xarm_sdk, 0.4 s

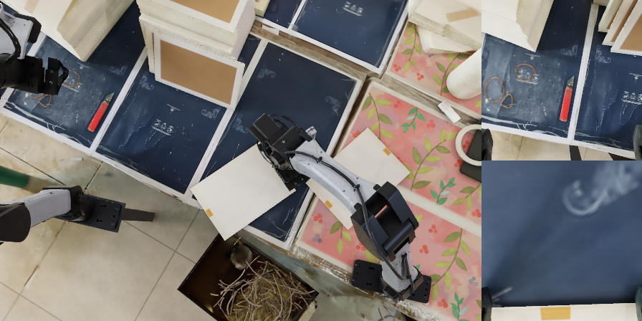R 236 -80 14, 1 -3 -100, -68 -73 2, 98. L 269 462 312, 46 0 -89, -1 -100 0, 98. Camera 50 -6 1062, 16 4 -99, 22 -97 0
right.set_servo_cartesian([235.8, -79.5, 14.2, 178.9, -1.5, -43.1])
right.set_gripper_position(847)
left.set_servo_cartesian([268.8, 461.8, 312.1, 180.0, -27.2, -0.3])
left.set_gripper_position(845)

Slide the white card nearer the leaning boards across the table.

right.set_servo_cartesian([247.7, -76.0, 59.5, 180.3, -1.7, -37.5])
right.set_gripper_position(850)
left.set_servo_cartesian([268.8, 461.9, 312.0, 180.0, -27.2, -0.3])
left.set_gripper_position(849)
